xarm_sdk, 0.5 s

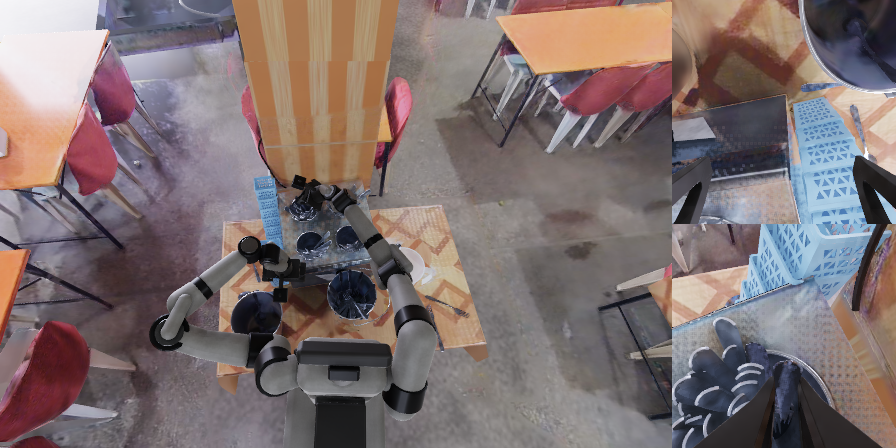R 601 164 300, 16 71 -68, 99 -15 7, 14. L 307 188 268, 1 1 -100, -2 100 1, 89. Camera -121 23 1398, 50 0 -87, 4 -100 2
right.set_servo_cartesian([601.1, 163.7, 300.4, 173.7, -46.5, 86.1])
right.set_gripper_position(133)
left.set_servo_cartesian([307.1, 188.3, 268.1, 179.7, 0.4, -178.9])
left.set_gripper_position(841)

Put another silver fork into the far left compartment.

right.set_servo_cartesian([602.0, 161.2, 297.9, 173.0, -45.8, 86.5])
right.set_gripper_position(65)
left.set_gripper_position(848)
